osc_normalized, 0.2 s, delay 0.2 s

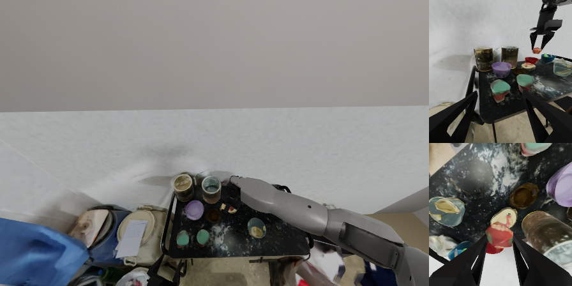R 479 -32 150, 1 -1 -100, 46 89 0, 46. L 258 248 107, 96 -28 -5, -28 -96 0, 84. Base. Camera 157 59 897, 74 0 -67, 0 -100 0

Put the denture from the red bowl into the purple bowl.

[-0.043, 0.144, -0.017, -0.012, 0.008, -0.008, 1.00, 0.000, 0.000, 0.000, 0.000, 0.000, 0.000, -0.89, 0.000, 0.000, 0.000]
